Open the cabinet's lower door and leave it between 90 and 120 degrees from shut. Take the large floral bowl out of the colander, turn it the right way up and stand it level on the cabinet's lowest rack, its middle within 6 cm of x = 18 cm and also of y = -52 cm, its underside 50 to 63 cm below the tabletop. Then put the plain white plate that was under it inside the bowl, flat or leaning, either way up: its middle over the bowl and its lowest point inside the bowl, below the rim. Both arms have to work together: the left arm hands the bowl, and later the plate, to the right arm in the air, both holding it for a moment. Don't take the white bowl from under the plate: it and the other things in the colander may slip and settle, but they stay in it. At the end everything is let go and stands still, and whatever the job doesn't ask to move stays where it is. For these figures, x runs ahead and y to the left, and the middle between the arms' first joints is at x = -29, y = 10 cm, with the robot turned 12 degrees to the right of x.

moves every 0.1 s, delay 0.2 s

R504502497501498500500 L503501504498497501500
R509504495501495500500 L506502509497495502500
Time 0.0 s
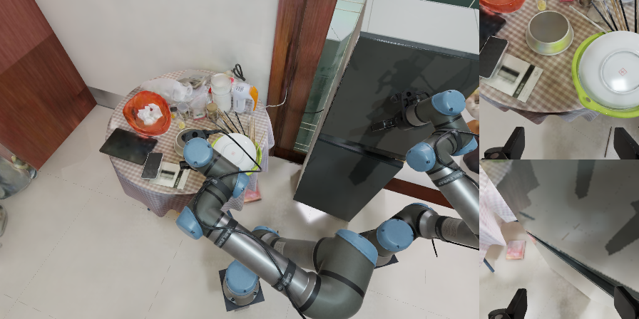C557 R643716431487588545597502525087 L466717387491588546597498522088

R519509489502490500464 L514503521493488506484
R526512485503487499464 L519504528490484508484
R538518477505481499466 L529506541485476512485
R546521473506476499484 L533508547483472514500
R551524470506474499500 L539508554481469516500
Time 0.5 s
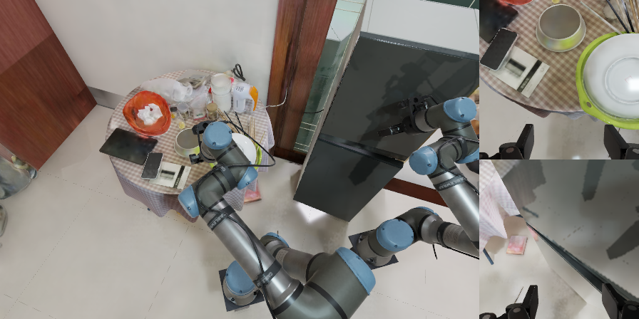C557 R652720426480587546591500541052 L472719396476592531591510541072

R550523470506474499500 L539509554480468515500
R551525469506474499500 L539509554480468515500
R554526468506472499500 L539509554480468516500
R554528470506473499500 L538510553482471515500
R552527473507474500500 L537512551483472514500
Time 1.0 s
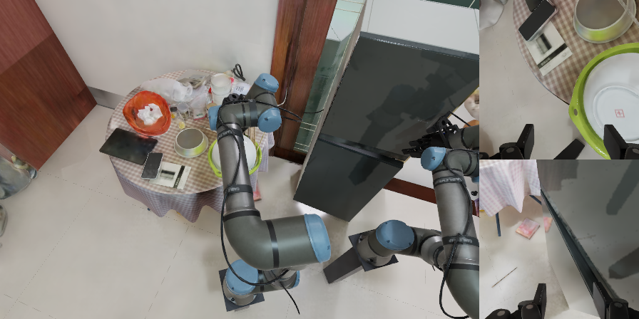C557 R674730413464583542570494572051 L488723418452587486559544568072

R545528484506480501500 L533518545487478510500
R539529493505485501500 L531521541490483508500
R532533507503491502500 L525527534494491504500
R529537514503494502500 L521529531497495502500
R525538522502497503500 L516527523
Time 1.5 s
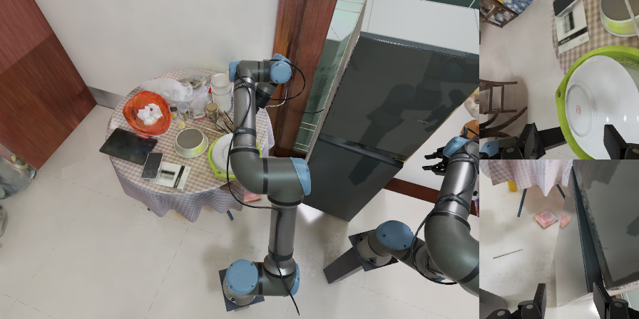C557 R695743405450579535542487590051 L503730440450570450524567570072

R522538523502499503500 L513523520
R521538525501500504500 L509516513
R521539525502500503500 L506512509
R518533521501499503500 L503505503
R514526517 L502502502
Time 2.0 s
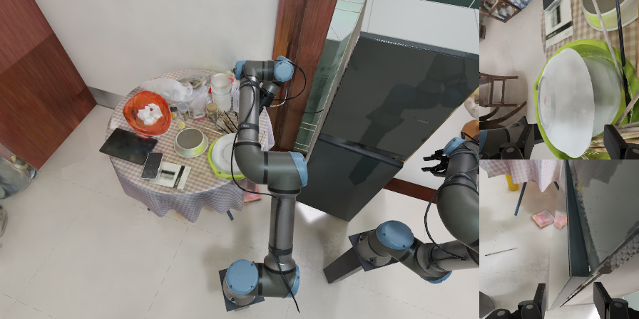C557 R706761415445576535540486591051 L509740449450569447521569570072

R509517511500500502500
R507512509
R504505504
R502502502
hold
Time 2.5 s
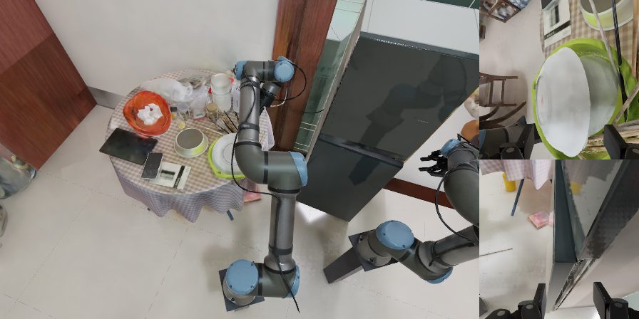C557 R711771422443574536540487591051 L509741450450569447521569570072

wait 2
R499504502 L499503498499502502491
R497508502501500501500 L499506496498504503491
R491520504501499502500 L497512492497508506491
R486529505502499503500 L496514489496511508500
R482536508501499503500 L493517487496511509500
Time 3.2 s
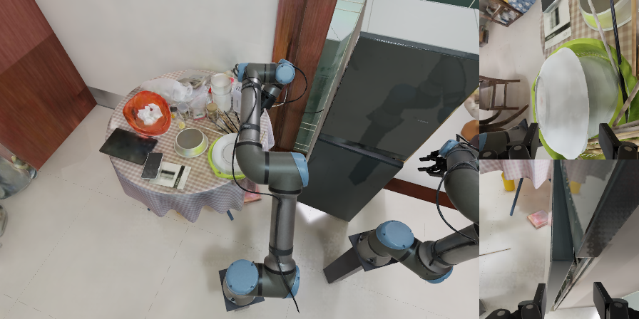C557 R710773422442573536540486591051 L509743449447567448521570568063

R481537508501500503500 L491516487497509507500
R481532508 L488514488499505503500
R482527508 L487512489
R483519508 L487509491
R483517508 L487508492
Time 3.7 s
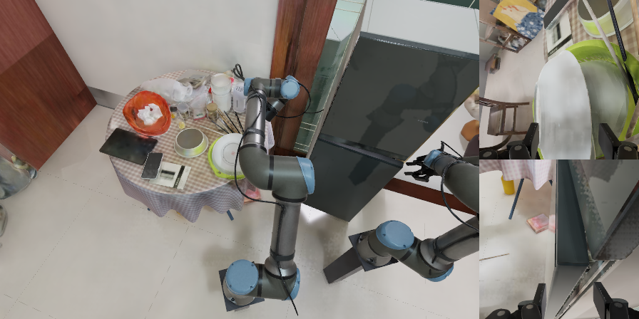C557 R703788426440570537539486591051 L506751444434559452523576561063

R484513506 L491502493499499501494
R486513506 L494497493499497502494
R490509504 L497490492498495503494
R493506503 L498489490498493503500
R497502501 L499487489497491503492
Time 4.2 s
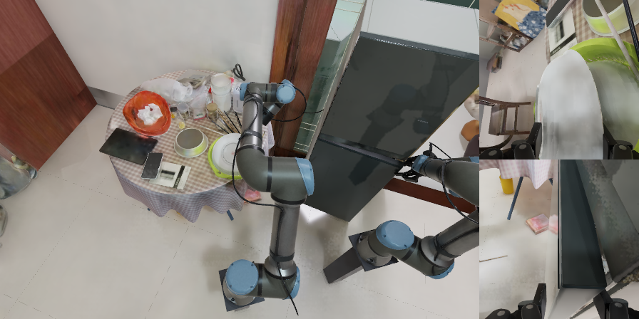C557 R696794429440571537539486591051 L502752440435557451521577561057

L500487488496490504493
L500487486495489505488
L500488485495488505495
L500489485496488505495
L500490486496489505500
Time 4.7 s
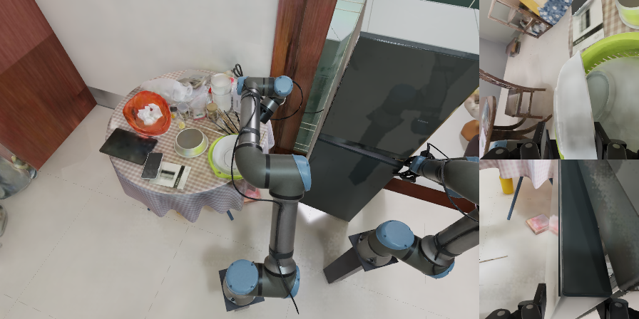C557 R695795429439570537539486591051 L502746434440549436505582558044

L500493489497492504500
L500496493498494502500
L500498497
hold
hold
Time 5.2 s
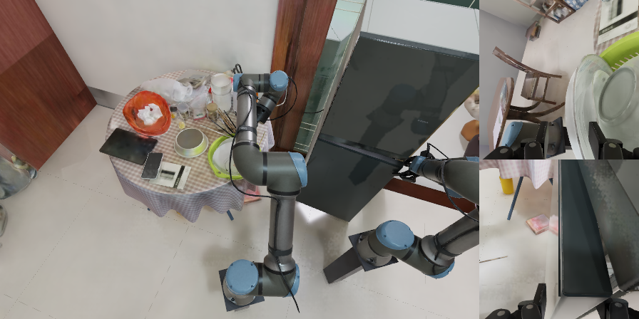C557 R695795429439570537539486591051 L503743430446543427494584554044

hold
R499500498 L499501499499498500490
R498500497501501500500 L499501498499497501490
R495500492501503500500 L500503497498493502491
R493499489500504500500 L501504496498490502500
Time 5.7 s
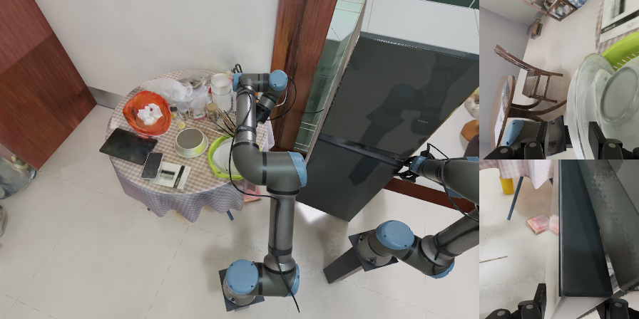C557 R694795429439570537540486591051 L502743429447543427494584554039

R488498481498507498500 L501506495497487502488
R486497476497509496500 L501507494497485502488
R481495469494513490500 L501507494497485503488
R480494466492514487500 L501507494497484503500
R475491466488516481500 L500505495497487503500
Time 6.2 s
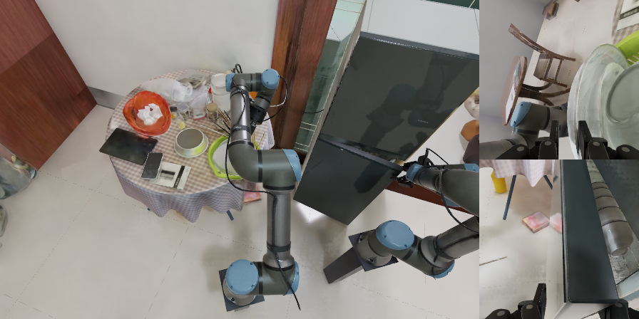C557 R690795421446573541548487587052 L503745427460538417482586548022

R474490467485516479500 L500505496497489502500
R468487473481517477500 L500503498498493501478
R464487476479517477500 L500502498499496500478
R454489485478518480500 L500501499500498500479
R447490491479518484500
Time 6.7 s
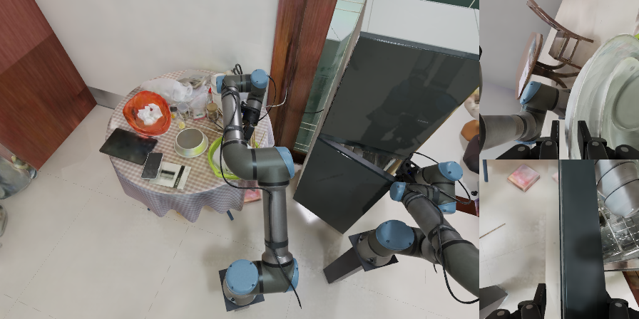C557 R678791406482593531565488575052 L503747425474533409471587540013

R437494498482519492500 L500498499
R433497500486520497500 L500496497
R429499500492522502500 L500490494
R428499498496524504500 L500486490
R427499494499526504500 L500479486501499501496
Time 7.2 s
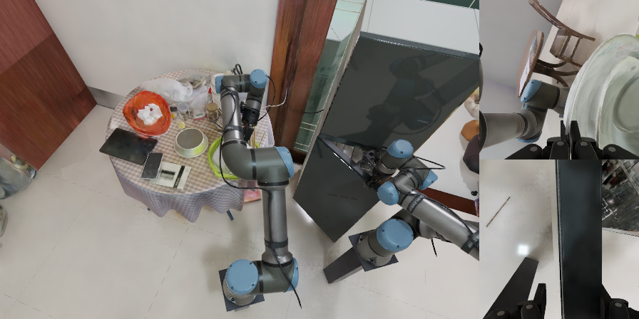C557 R651788402504600504583495556052 L503747425475533409470587540004

R427500491499528503500 L500476484502499501496
R427500491499529502500 L500470481505500500496
R427499492500530501500 L500467478507501500496
R426499498500530500492 L499462477510504499496
R426499503500530500492 L498460477511506499496
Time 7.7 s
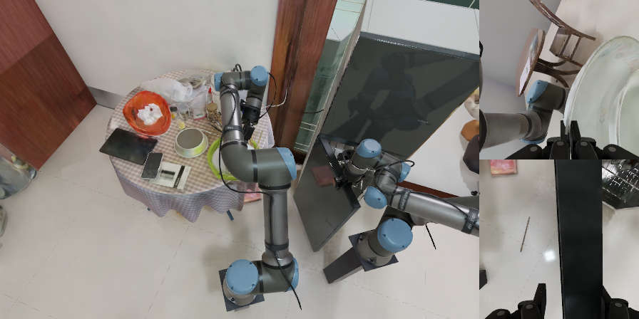C557 R619788399500600500599500516052 L504738418476537410470585543005

R427500512500530500493 L497454477515511498496
R429499517501530500500 L497450476517514498496
R432500524501530500500 L496445481520519497496
R435499529500529501500 L494445486520521496496
R444500531500526501500 L492449497520523495496
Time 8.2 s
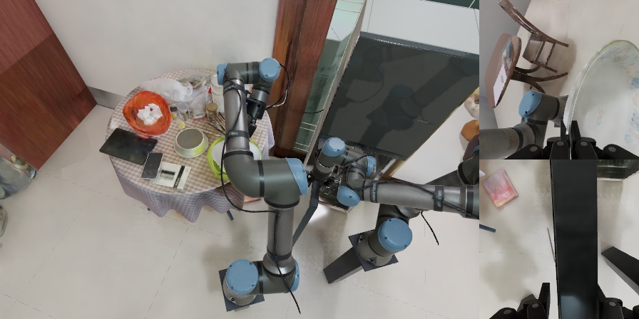C557 R582788403501600500593499464044 L503716407463558427482572567004

R451500531500523500500 L491454502519522495496
R463500527500519500500 L493467507515518496496
R470499524500516500500 L495475504511513497496
R482500517500511500500 L498489503505507498496
R485500514500508500500 L499494500502503499496
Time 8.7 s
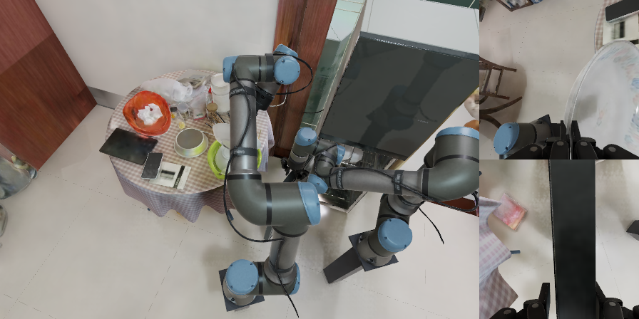C557 R562788414500600500576500436044 L500698408450576458508553585004

R492500509500505500500
R494499507500504500500
R498494503500502500506
R499489502501500500506
R501477499501499500506
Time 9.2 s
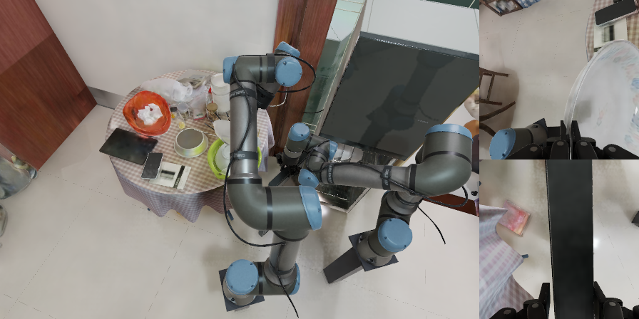C557 R557788419500600499569499428044 L499696408450577462512550586004

R502468499
R501459498
R501457499500499501500
R500464499
R500474500
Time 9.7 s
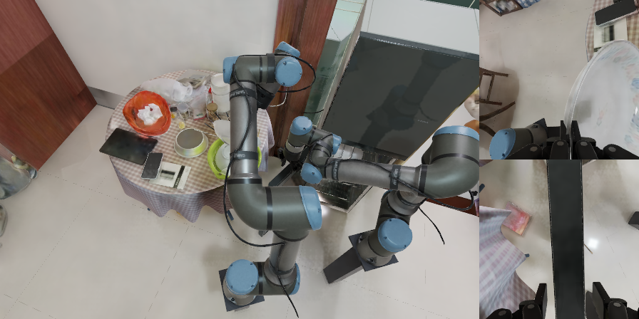C557 R558776419501600500570500428050 L499696408450577462512550586004

R500487500
R500494501
R500499500
hold
hold
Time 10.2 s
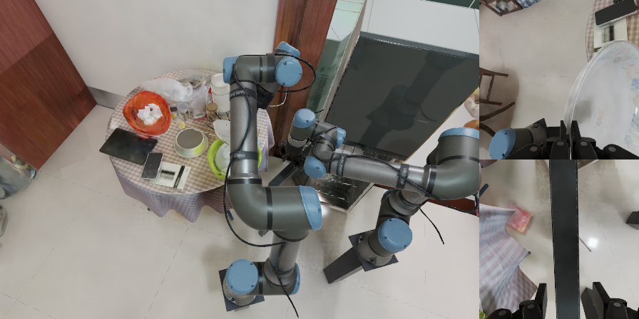C557 R558768418500600500570500429050 L499696408449577462512550586004

R505498498500496498500
R510497495501492496500
R523494489501482492484
R531492484502476490484
R544491478502467486485
R549490475503462484500
R557488472503456481500 L503501500501502498496
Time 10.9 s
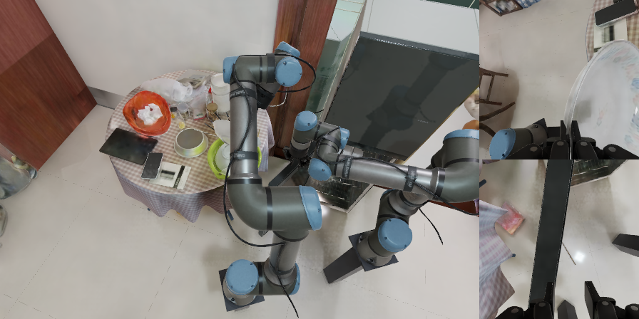C557 R567766414510599503585493447034 L499696408449577462512550586004

R559487470504454480500 L507502501502504496496
R554486471504453480500 L516504501505509489496
R547485473504452480500 L523505501507512485496
R532483476503452479500 L532510500510518478496
R521482478504452479500 L536514501512521475496
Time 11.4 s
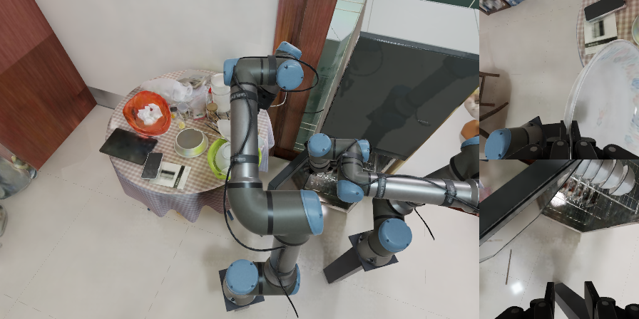C557 R592760402531592524593466512034 L503696408453583469522545587004

R504480481504453479500 L539521501513525472496
R496479483504452480500 L538524502513525472496
R489478484503452479500 L536530501513525471496
R489478483503452479500 L535533501514524471496
R489480484503455480500 L535537501513523472496
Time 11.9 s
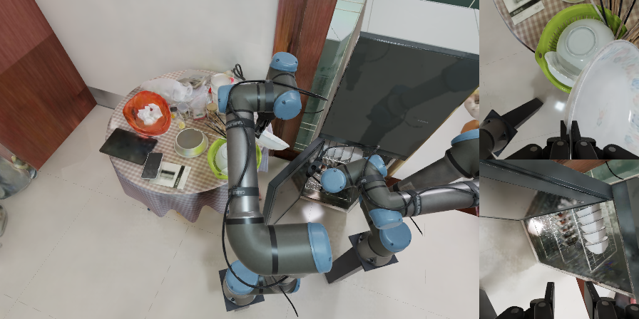C557 R597751393529579554545439565034 L519705409486599499563510577004

R489481485503457482500 L536538501513522474496
R490484488503463484500 L536541501511520476496
R491486489503467486500 L535544501511519478496
R494490492502478490500 L536546501509518479496
R496493494501484493500 L536548501509517480496
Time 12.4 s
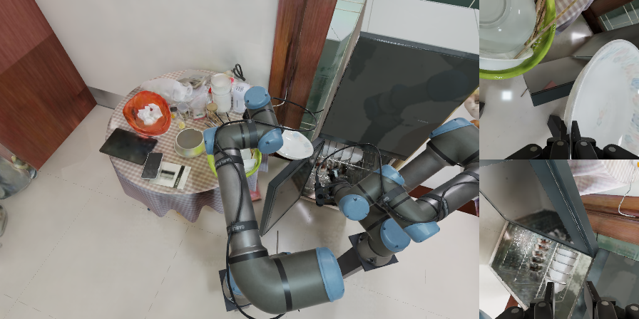C557 R592742385506569572473432568034 L537724410533593517581463545004

R499497498501494497500 L536548501509516481496
R499498499500497499500 L534547501509515482496
L530541501507513484496
L526535501506511486496
L518524501504508491496
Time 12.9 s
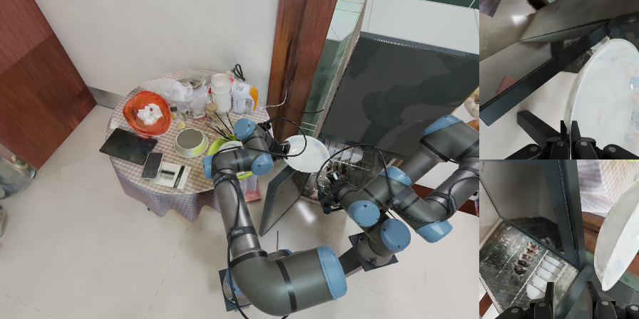C557 R591740384500568573460433563034 L551743410560578518575437520004

L512516500503505494496
L505507500501502497496
L503504500
hold
hold
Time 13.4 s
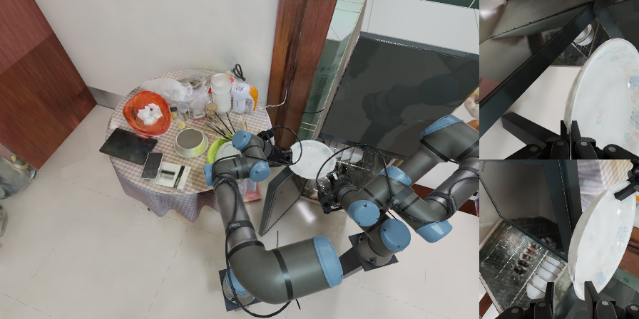C557 R591740384500568573460433563034 L557752410570570516569428509004

hold
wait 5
R499502503500500499500
R498504507499500497500
R497509513498500495500
R496512517497500494500
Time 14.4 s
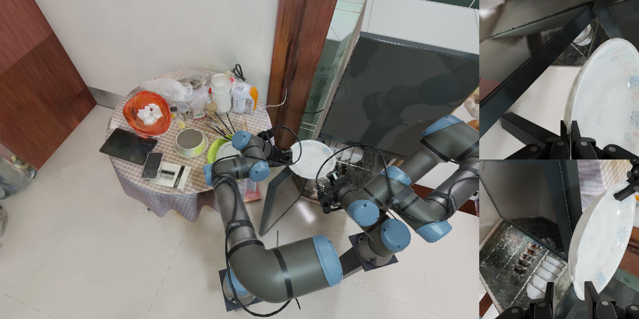C557 R591740384500569573460434563034 L557752411571569515569428509004

R497515519497500495500
R498516519498500496500
R500515516
R501513514
R502509509500500500466
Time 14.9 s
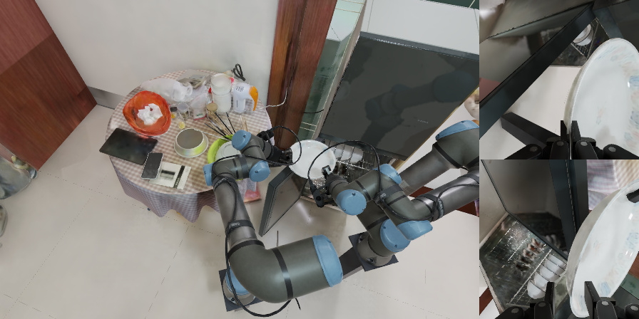C557 R589746392506571570455439566034 L557752411571569515569428509004

R502506506500500500466
R501503502500500500469
R500501501500500500486
R501501500500500499495
R501501500500500499495
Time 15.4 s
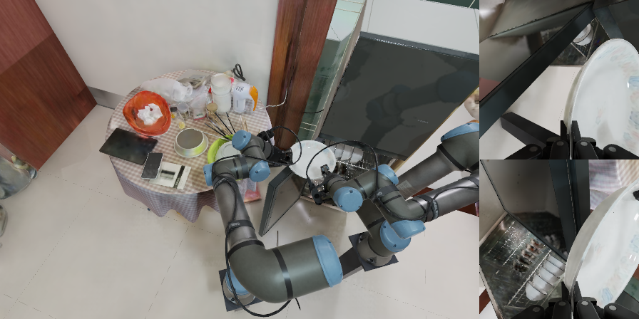C557 R589749395505571570455439566004 L557752410571569515569428509005

R501501500500500499495
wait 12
L499498500500500500528
L498498500500500500528
L492492499500500500528
L487488497500500500515
R501502501500501501495 L479480497498498502500
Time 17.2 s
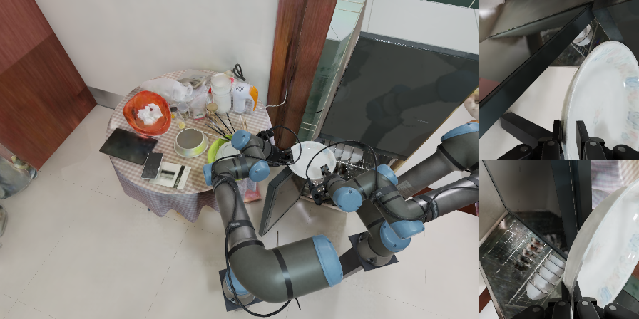C557 R590749395506572570455440566005 L557751411571569515568428509024

R503503501500503501495 L474477498496496504500
R509512501498510503495 L470476503490489508500
R515520502497516505495 L469477508486484511500
R524535503496526507495 L469479513480478515500
R530544504496532508495 L469479516477476518500
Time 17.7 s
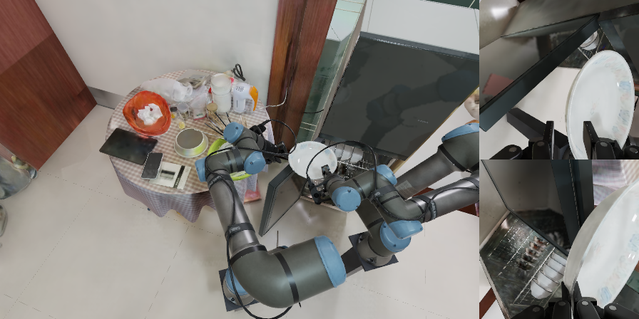C557 R592753395511573567464440571005 L545741411563576516572435525033

R535556504496537507495 L468481517474473520500
R536562505496537507495 L466481518474472520500
R534570506496533503495 L465487516475473519500
R532575508496530501495 L465492514477475518500
R526575509495522498495 L464499512478477517500
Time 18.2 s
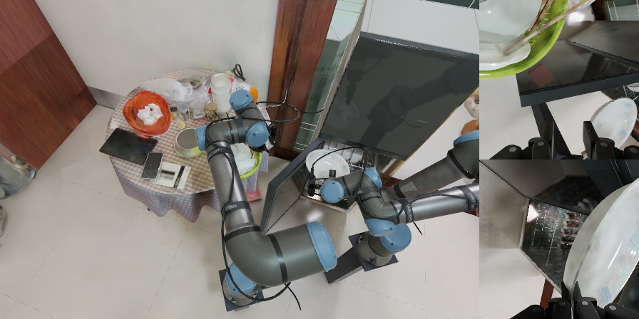C557 R607778398535579550513443581005 L529732419534594502564475573033

R522574510495517497495 L462501512479477516500
R517572510493509497495 L461504511479478516500
R517573511492506497495 L462504511479478516500
R516572511490501498495 L462504511479478516500
R515573512490499498495 L462503511479478516500
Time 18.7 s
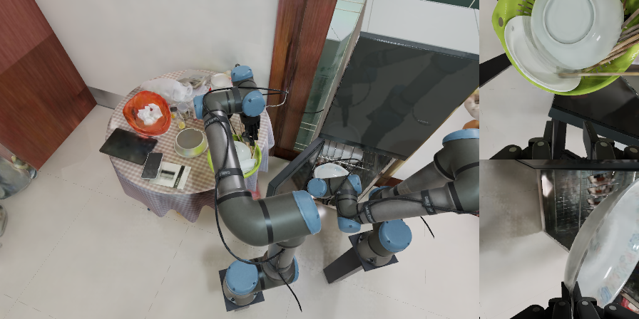C557 R616808402548581533530449581005 L514732423515597480537513592033

R515573512490496500495 L465503510481480515500
R516574513489496501495 L468503509483482513500
R518573514489494502495 L478503507488487509500
R518573515490492503495 L484502504491491506500
R519574518492490505495 L493501502496496503500
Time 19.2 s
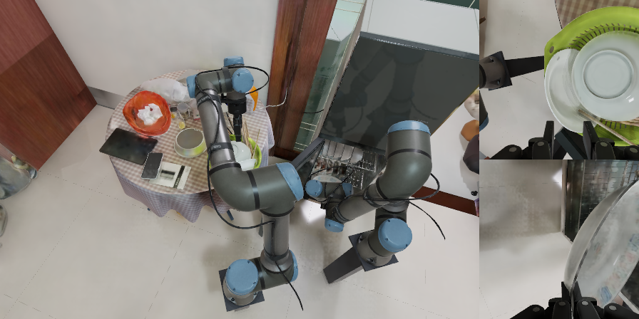C557 R624845409548585520526464590005 L497733428504588453498547588033

R522575519492490506495 L496500500498498502500
R520564518494492505495
R517552515496493505495
R510533510499495503495
R508523508500496502495
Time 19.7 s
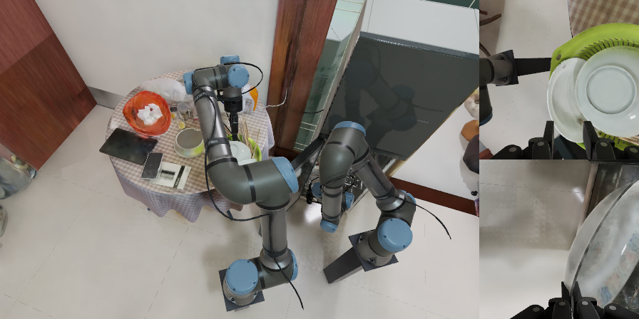C557 R632874416539591517516475596005 L495733429504587450493550586033

R502509504
R502504502
hold
hold
hold
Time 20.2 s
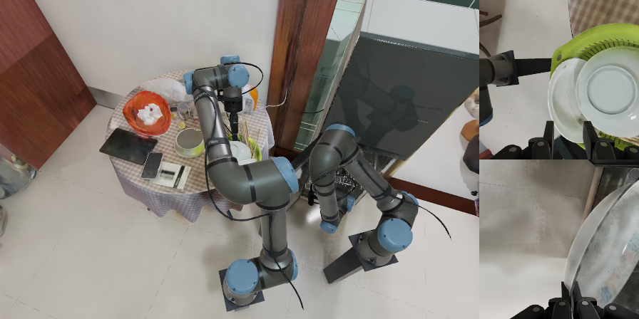C557 R634882419536591518512476596005 L495733429504586450493550586033

hold
R503505503 L502504496500498500500
R506511506501499501495 L503508492501496500500
R513525514503497503495 L507518480502490500500
R518534519505496504495 L510524472503486500500
R525543524507496504495 L512530466503483500500
R527545525508496504495 L512530466503483501500
R527544523510496504495 L510528472503486501500
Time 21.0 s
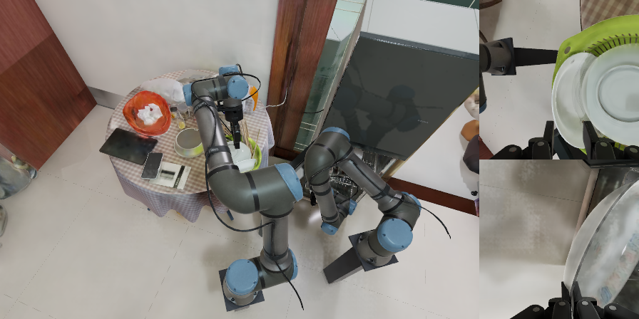C557 R639891424532592523510473596005 L498741421510587452482549586033

R524539520510497504495 L508525477502490501500
R523536517511498504495 L505521486501496500500
R523535517512498505495 L504519489
R523535516513499505495 L503513494500500500468
R523533517513499505495 L502510495500500500468
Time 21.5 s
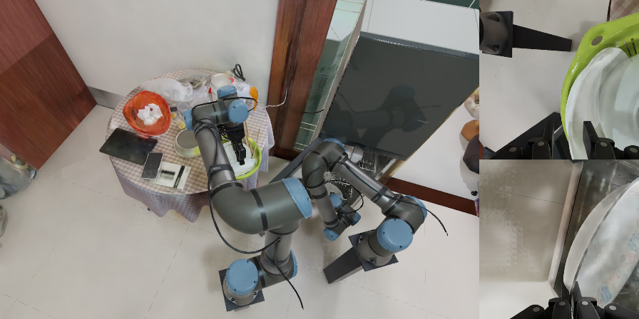C557 R650910434524589539508458591005 L502753410516589457468546583033

R523532519514499503495 L501504497501500500469
R525531520515498503495 L501502498501500500486
R525530524517497501495
R527528528518497499495
R526525534517495495495 L500498501498500499500
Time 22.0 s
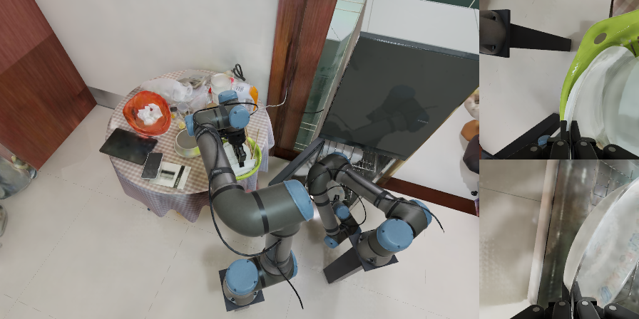C557 R662926444517578560509438578005 L503756409516589457468545583004

R525522537516495493495 L499496502496500498496
R520518539511494490495 L498490505492500497496
R515516539507494489495 L497487507489499496496
R509515540499493488495 L497484510486499495496
R504516540495492489495 L497483510484500494496
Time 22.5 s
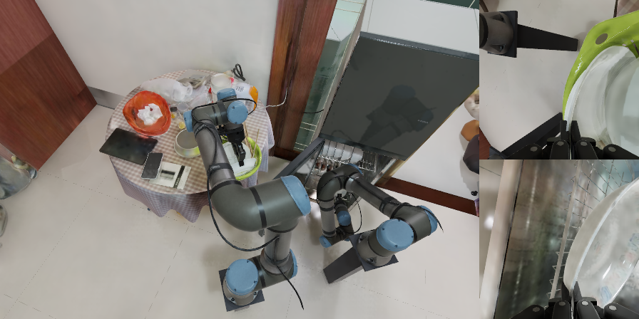C557 R672935459518562576496423563005 L503754409518586452470552580004

R499514533492492491495 L497478509485500494496
R497511527492493494495 L497475506485500495496
R497507516494495496495 L499467503488500496496
R497504511496497498495 L500461501489500496496
R500500500500500500495 L500500500500500500496
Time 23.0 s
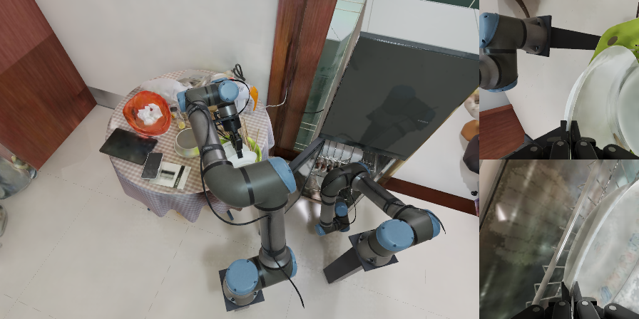C557 R673942473519565573478430568005 L502744413525570433475571565004

R500500500 L500500500500500500496
L500504499
R501499497 L500486501
hold
hold
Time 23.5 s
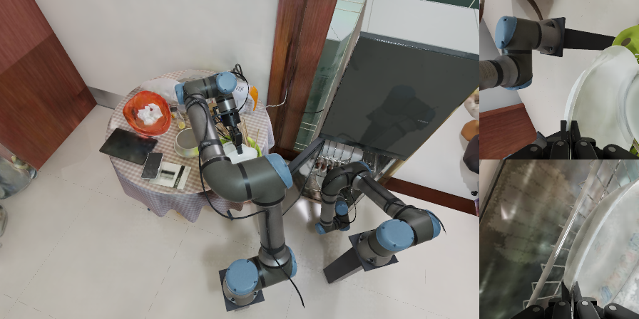C557 R673942473519566573477431569005 L502738413527566430476575562004

hold
hold
R500500500500501500517 L500498499
R500500500500501500517 L500496498
R500500500500500500515 L501488495
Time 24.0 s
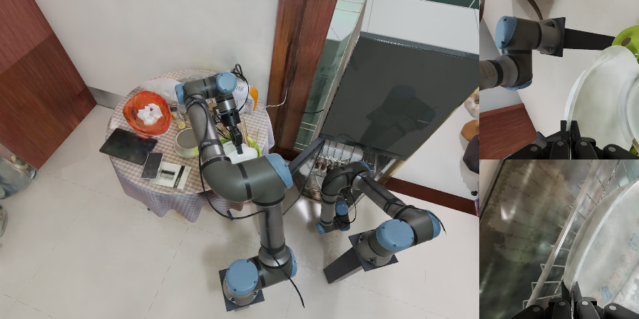C557 R673942473519566573477431569005 L502738413527566430476575562004

L502481494
L502473493
R499499499 L502471494
R499497497 L502465496
R498495494 L501461497
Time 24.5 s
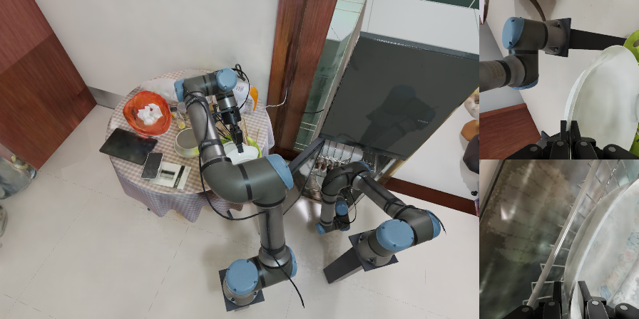C557 R673941473519566573477431569020 L502730410527566430476575561004

R497491492 L500457499502500500496
R495490489 L499458500
R494487484 L499468501502500501496
R492487480 L500479501
R492488480 L500491501
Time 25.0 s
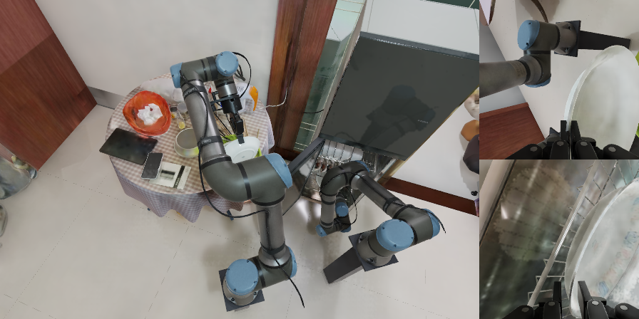C557 R672938468519566573477431569020 L503712410526567431476574563004

R492490483 L500496501
R495493488
R496495491
R498498496
R499499498
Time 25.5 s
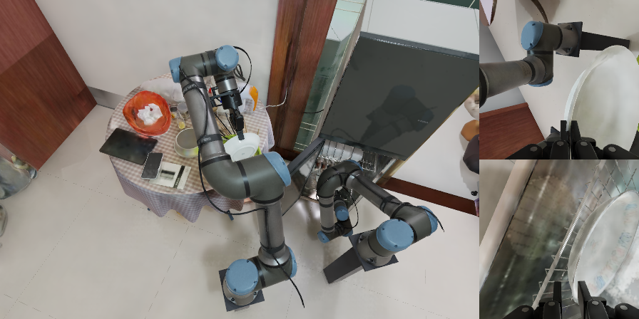C557 R669934461519566573477431569020 L503710410526568431476574563004

hold
hold
R498499497501502503500
R497497495502503507500
R490491489504507515500
R486485485505510520500
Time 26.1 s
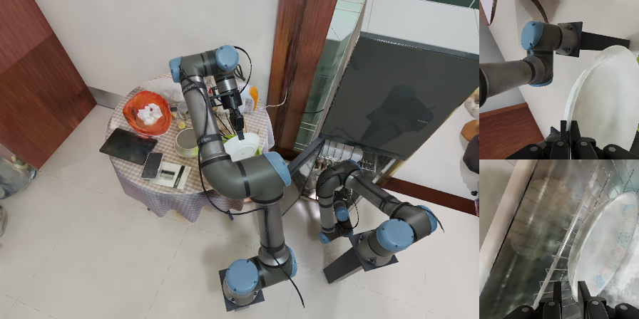C557 R669933460519566573480430568020 L503710410526568431476574563004

R477474480503513524500
R472466478501514525500
R467459480497513520500
R468457482493511515500
R471457488490507506500
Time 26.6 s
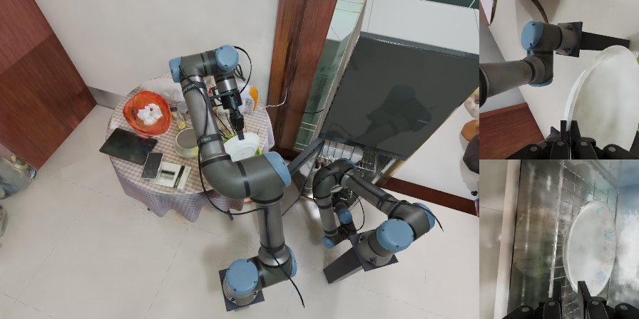C557 R660923452510568573515427566020 L503710410526568431476574563004

R474459490489504501500
R475461493489502496500
R476461493489501495500
R477459493489501494500
R477457491490501494500
